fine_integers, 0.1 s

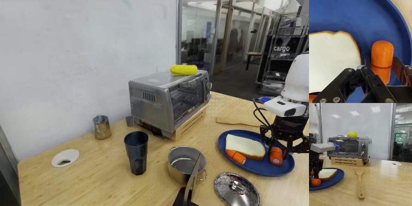R 298 -60 28, 0 0 -100, -98 -18 0, 41. Camera 299 535 415, 66 -63 -41, -69 -72 -2
29788,-5989,2757,-24099,20125,41,4074

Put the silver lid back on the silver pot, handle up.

29541,-5845,4527,-24136,20157,-18,4693
